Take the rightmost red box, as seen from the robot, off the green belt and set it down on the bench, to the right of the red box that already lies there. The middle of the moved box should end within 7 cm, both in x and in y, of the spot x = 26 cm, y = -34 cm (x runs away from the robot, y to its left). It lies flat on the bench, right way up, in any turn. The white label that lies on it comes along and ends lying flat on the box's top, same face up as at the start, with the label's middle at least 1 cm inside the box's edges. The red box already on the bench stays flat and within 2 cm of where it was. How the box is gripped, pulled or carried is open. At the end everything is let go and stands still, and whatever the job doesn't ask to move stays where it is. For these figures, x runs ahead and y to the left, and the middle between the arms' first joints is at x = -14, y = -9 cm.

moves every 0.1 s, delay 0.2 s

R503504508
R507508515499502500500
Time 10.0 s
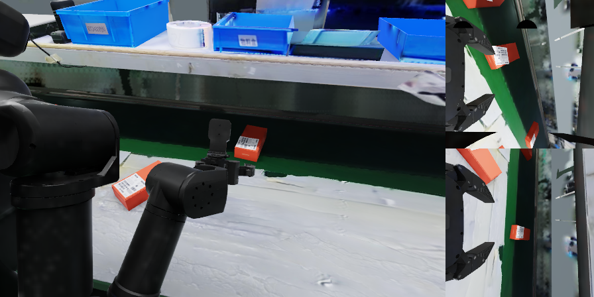C537 R505623395507558581599502490108e454610282 L351627461549558564579500439108e303609342

R512513529499503500500
R515515540499503500500
R517517547499504500500e528509538
R518516551499504499500e528507542
R519514551498504500500
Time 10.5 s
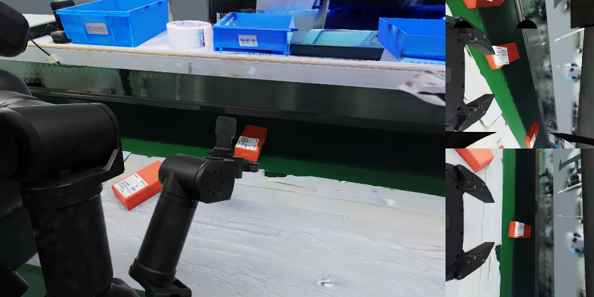C537 R512630410513560579598501483108e461613295 L351627461549558564579500439108e303609342

R519512553498504500500
R520509554498505500500
R520508554498505500500
R520505555498504500500e519490553
R520503554498504501500e519486552
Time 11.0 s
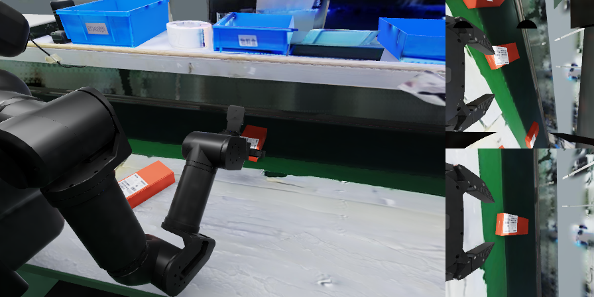C537 R522638435521564574596500473108e470614319 L351627461549558564579500439108e303609342

R517500543498504501500
R512498535499503501500
R507498524
R505498515500501500500
R502499507e507495504
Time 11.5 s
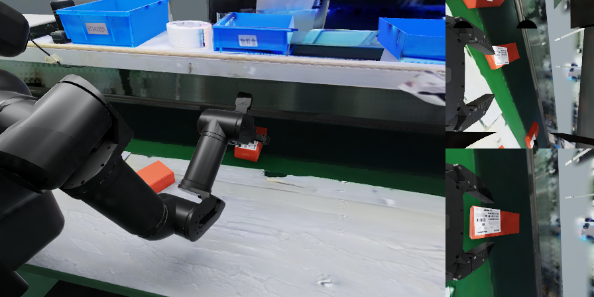C537 R529640455524567571595500468108e475609339 L351627461549558564579500439108e303609342

R500499503e507497500
hold
hold
hold
hold
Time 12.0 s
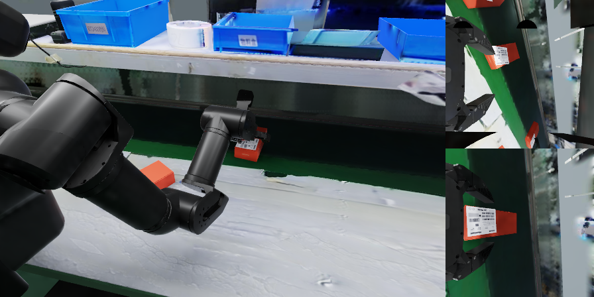C537 R530639457525567570594500467108e477608342 L351627461549558564579500439108e303609342

hold
R503502508
R507504516
R509506520
R509507521
R508510519
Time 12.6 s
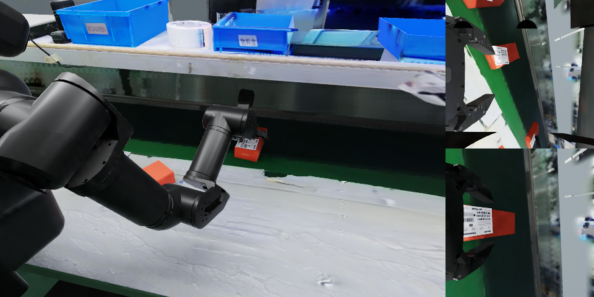C537 R532641462525567570594500467108e478605345 L351627461549558564579500439108e303609342

R507512519e510488512
R506514515e510489509
R507514511
R504512508
R502511507
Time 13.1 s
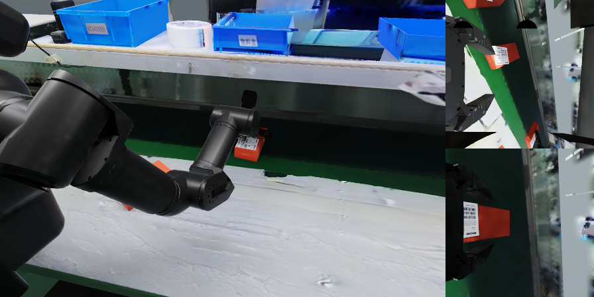C537 R535647471525566571594500467108e481601351 L351627461549558564579500439108e303609342

R501509506
R501509504
R501505502499501500460e506496500
R500502500499501500460e506497499
R502499500500500499461
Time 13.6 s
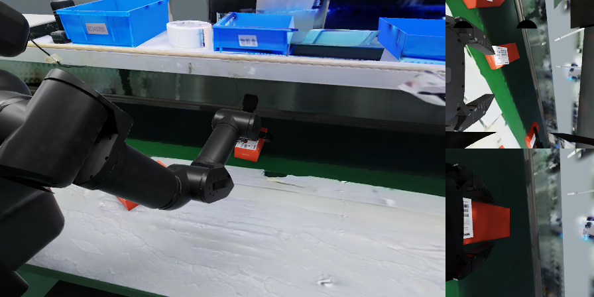C537 R536651473525567570594500467106e481599353 L351627461549558564579500439108e303609342

R500500500500500500475
R500500500500500500474
R500500500500500500474
R500490500
R500480500
R502471502
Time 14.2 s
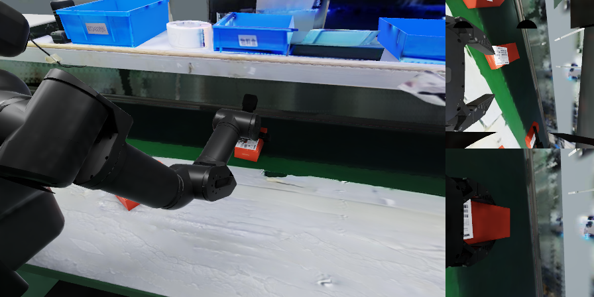C537 R535651473525568569594500466091e483598353 L351627461549558564579500439108e303609342

R504466504
R503477503
R503488503
R502495501
R502495501
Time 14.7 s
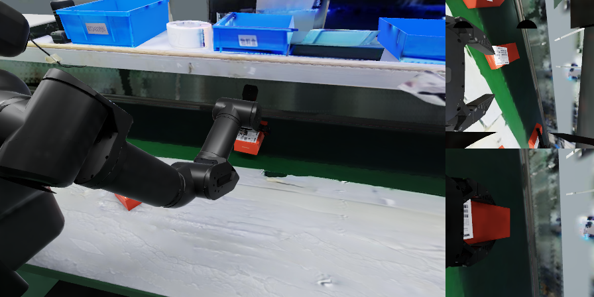C537 R535643473525568569594500466091e484597354 L351627461549558564579500439108e303609342

R502495502
R502495502
R502496502
R502497501
R501498501
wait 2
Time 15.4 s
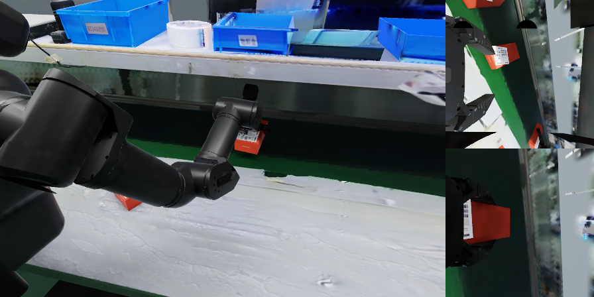C537 R536642473525567570594500466091e484598353 L351627461549558564579500439108e303609342

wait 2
R494500493500498500490
R489500487
R482502475500497500490
R475503467500495500490
R470504459499494500490
R466505454499494500490
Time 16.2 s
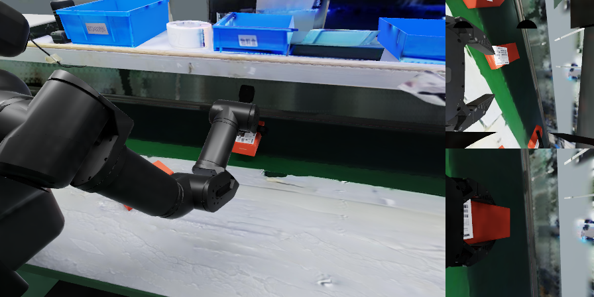C537 R529640465522566572596500471091e483603344 L351627461549558564579500439108e303609342

R464504452499493500490
R464505451499493500490
R465504452499494500490
R464505451499494500490
R464505452499493500490e491501445
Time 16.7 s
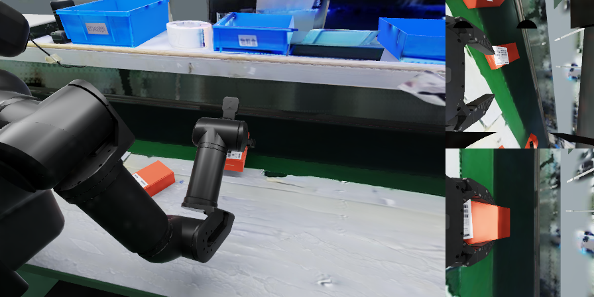C537 R511640442513567573598500483091e479610320 L351627461549558564579500439108e303609342

R465507452499493500490e491497444
R473510460499495500490
R476514467499496500490
R484515477
R489516483498498500490
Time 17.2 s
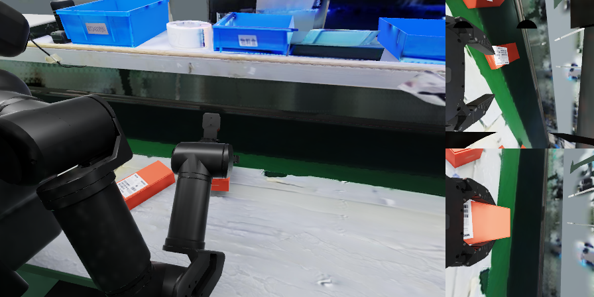C537 R496643422505566575600500493091e475611298 L351627461549558564579500439108e303609342

R494514489
R496511494
R498510496
R499509497
R499506497
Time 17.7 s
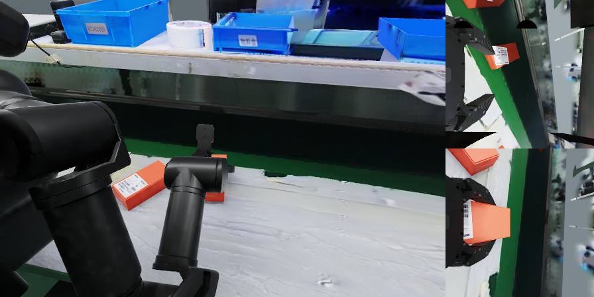C537 R493648418504567574600499495091e473609290 L351627461549558564579500439108e303609342

R499504498
R499503498
R500503498
R500503498
R500503498
hold
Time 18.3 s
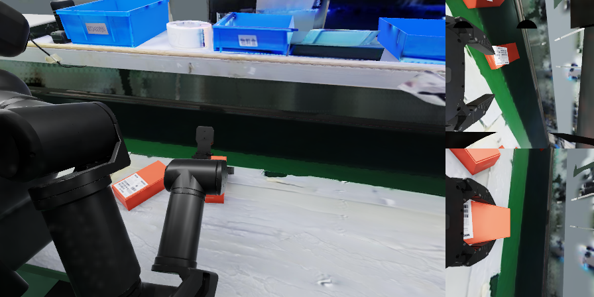C537 R493649418504567574600499495091e473609290 L351627461549558564579500439108e303609342

hold
R500502499
R500502499500500500518
R500502499500500500518
R500502499500500501516
R499502499499500501508
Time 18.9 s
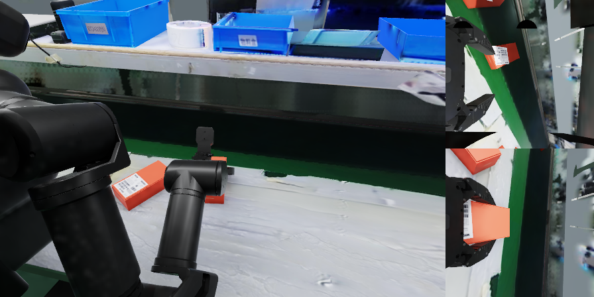C537 R493649418504567575600499495100e473609289 L351627461549558564579500439108e303609342

hold
hold
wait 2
R499492497
R499483494
R501471486502500499500
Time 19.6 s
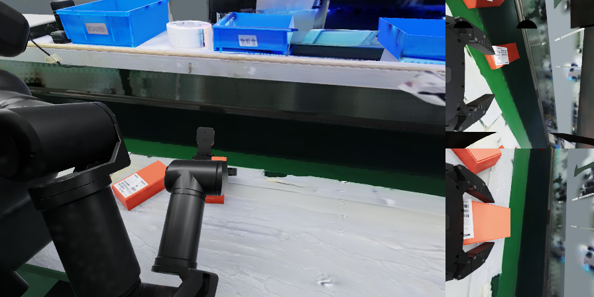C537 R493648417503567574600500495108e472608288 L351627461549558564579500439108e303609342

R500464479503500499500
R500466472503501499500
R500468469504501499500
R500479473
R501486479502501500500
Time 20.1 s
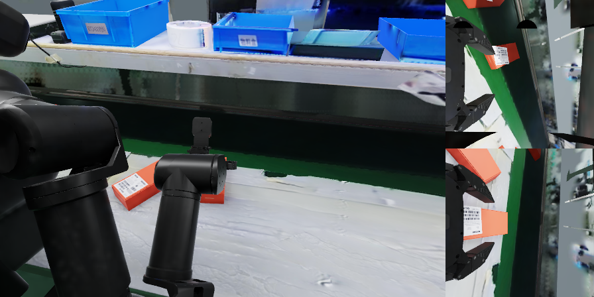C537 R492631407504563578600500495108e470606282 L351627461549558564579500439108e303609342

R500493488
R501500494
hold
hold
hold
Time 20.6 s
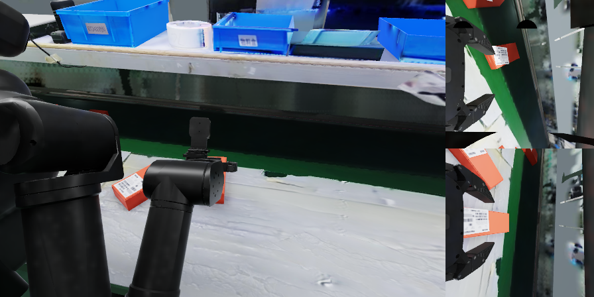C537 R492628401504561579600500495108e466603275 L351627461549558564579500439108e303609342

hold
hold
hold
hold
hold
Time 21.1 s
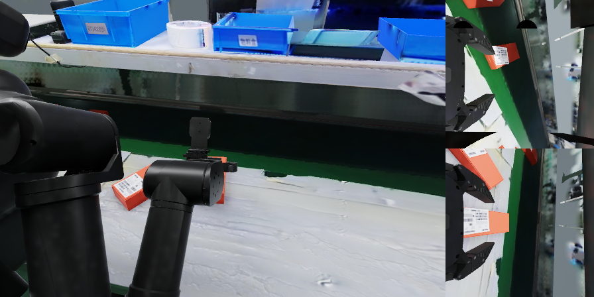C537 R492628401504561579600500495108e466603275 L351627461549558564579500439108e303609342

hold
hold
hold
hold
hold
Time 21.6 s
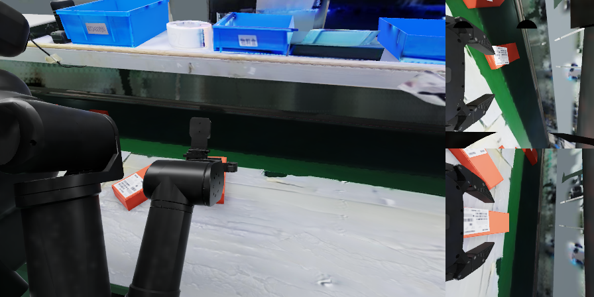C537 R492628401504561579600500495108e466603275 L351627461549558564579500439108e303609342

done
